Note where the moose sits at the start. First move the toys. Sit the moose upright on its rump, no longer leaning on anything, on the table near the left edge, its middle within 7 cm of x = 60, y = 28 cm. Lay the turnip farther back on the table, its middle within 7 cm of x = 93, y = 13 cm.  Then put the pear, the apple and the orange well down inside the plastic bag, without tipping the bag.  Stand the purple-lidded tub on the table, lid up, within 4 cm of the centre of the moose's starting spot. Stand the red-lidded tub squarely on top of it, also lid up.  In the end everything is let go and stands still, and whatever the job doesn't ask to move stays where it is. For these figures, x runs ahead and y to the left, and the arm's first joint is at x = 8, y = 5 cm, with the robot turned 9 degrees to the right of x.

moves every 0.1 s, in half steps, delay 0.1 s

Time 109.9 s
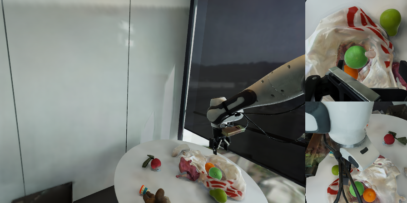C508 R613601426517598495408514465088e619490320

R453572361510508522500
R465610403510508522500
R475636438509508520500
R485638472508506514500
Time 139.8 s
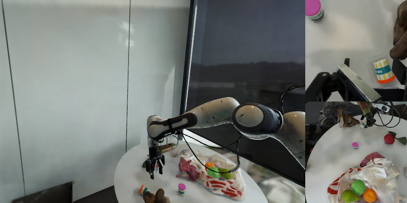C508 R514634412514595474432490427071e592528358

R400502496521446500500
R414522502518458499500
R430548506513468499500
R460552515507480501500
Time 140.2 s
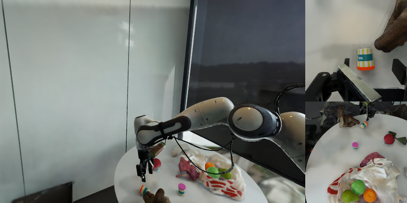C508 R501633408519597488452498412071e585529354

R479546523502490504500
R487530526500494504500
R489516526
R488510520
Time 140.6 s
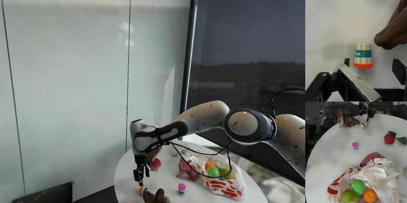C508 R499638408520598491457500410071e581532353

R489510517
R491512512
R492512507
R493508504
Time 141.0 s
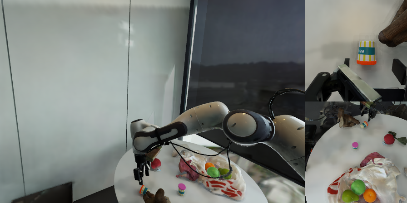C508 R498639410519598491458500409071e581534354

R495502498
R496498497
R497494495
R500496496
